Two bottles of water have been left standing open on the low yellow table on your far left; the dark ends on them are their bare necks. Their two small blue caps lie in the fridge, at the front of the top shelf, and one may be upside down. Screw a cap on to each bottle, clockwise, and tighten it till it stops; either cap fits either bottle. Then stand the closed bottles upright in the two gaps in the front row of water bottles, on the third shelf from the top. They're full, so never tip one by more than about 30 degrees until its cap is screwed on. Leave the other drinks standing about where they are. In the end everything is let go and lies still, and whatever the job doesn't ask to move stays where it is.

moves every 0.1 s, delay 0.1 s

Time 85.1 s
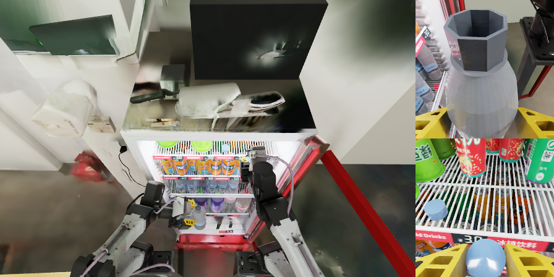C555 R538684353494540591600501507029 L488719311591541501501500400051

R502504499
hold
hold
hold
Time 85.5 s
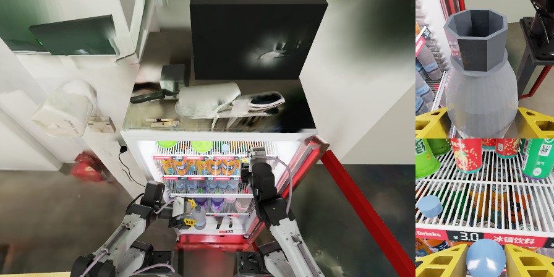C555 R539685353495540591600500505029 L488719311591541501501500400051

hold
hold
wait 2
R499500506
R499500512
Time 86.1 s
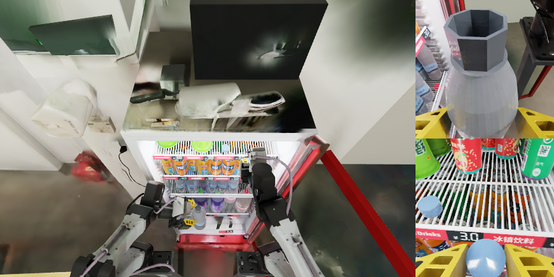C555 R539684353495539592600500505029 L488719311591541501501500400051

R499502521
R499502527
R498499531
R498492533
